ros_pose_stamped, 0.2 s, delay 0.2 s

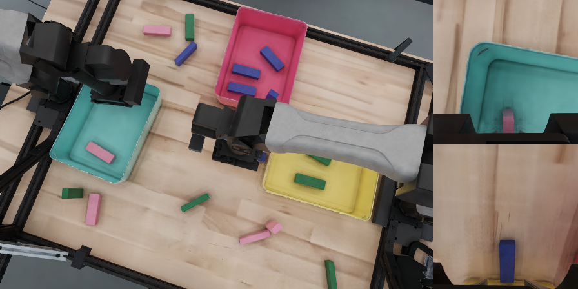R -1 -60 53, -1 1 -100, 100 7 -1, 49. L 30 313 27, 4 -29 -96, -99 -13 0, 29. Camera -119 1 710, 16 5 -99, 31 -95 0
right_pose: {position: {x: -0.0015, y: -0.0597, z: 0.0526}, orientation: {x: -0.683, y: -0.730, z: -0.001, w: 0.006}}
right_gripper: {position: 0.0490}
left_pose: {position: {x: 0.0304, y: 0.3132, z: 0.0272}, orientation: {x: 0.742, y: -0.653, z: 0.113, w: 0.099}}
left_gripper: {position: 0.0287}

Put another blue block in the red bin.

right_pose: {position: {x: -0.0012, y: -0.0630, z: 0.0319}, orientation: {x: -0.681, y: -0.732, z: 0.001, w: -0.002}}
right_gripper: {position: 0.0485}
left_pose: {position: {x: 0.0305, y: 0.3130, z: 0.0272}, orientation: {x: 0.742, y: -0.653, z: 0.114, w: 0.099}}
left_gripper: {position: 0.0284}
